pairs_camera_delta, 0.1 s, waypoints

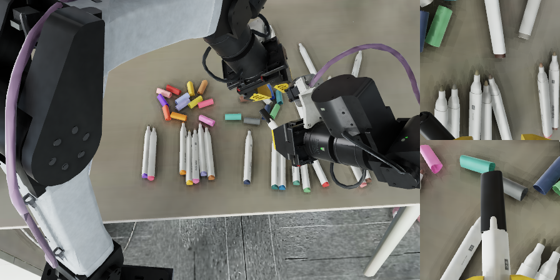R 127 -11 625, -47 -12 88, 87 -27 42, 11. L 110 -87 615, 54 37 75, 84 -31 -45, 21. Camera 606, -4 -53 -85

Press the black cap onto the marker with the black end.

R: position x=-1 y=-8 z=-2 rotation rx=+1.0 ry=+0.4 rz=+1.9 grip=-11 | L: position x=-1 y=+4 z=+8 rotation rx=+0.2 ry=-1.1 rz=+1.4 grip=+1
